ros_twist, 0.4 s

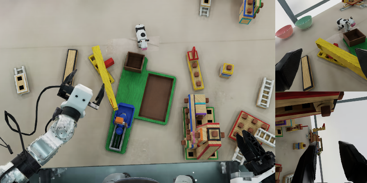R 198 -262 168, 88 47 -2, 8 -11 99, 34. L 367 133 140, 91 -34 -24, -41 -86 -31, 81. Camera 78 5 928, 31 -1 -95, -2 -100 0

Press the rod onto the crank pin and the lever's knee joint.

right_twist: {linear: {x: -0.017, y: 0.011, z: 0.001}, angular: {x: 0.03, y: 0.03, z: -0.01}}
right_gripper: {position: 0.035}
left_twist: {linear: {x: 0.039, y: 0.070, z: -0.061}, angular: {x: -0.19, y: 0.30, z: 0.28}}
left_gripper: {position: 0.082}
